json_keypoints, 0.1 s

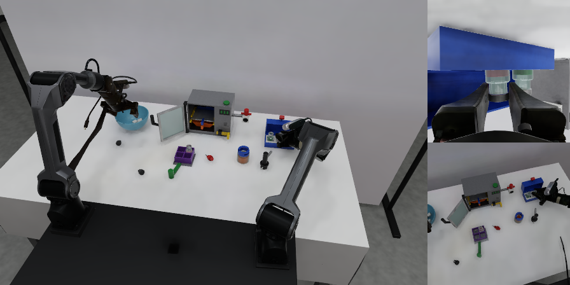R 559 -326 54, 71 62 -34, -65 76 0, 22. L 461 307 155, 46 -3 -89, -1 100 -4, 86. Camera -498 -229 888, 75 13 -65, 18 -98 0
{"right": {"points": [473.9, -399.4, 94.9, 572.9, -341.3, 54.1, 545.5, -309.8, 54.1]}, "left": {"points": [405.4, 310.7, 260.9, 460.2, 360.0, 152.5, 461.7, 254.5, 156.8]}}

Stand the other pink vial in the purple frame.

{"right": {"points": [476.8, -398.9, 103.0, 573.7, -338.4, 62.2, 550.6, -311.8, 62.1]}, "left": {"points": [405.2, 310.8, 261.0, 459.9, 360.5, 152.5, 461.5, 254.2, 156.8]}}
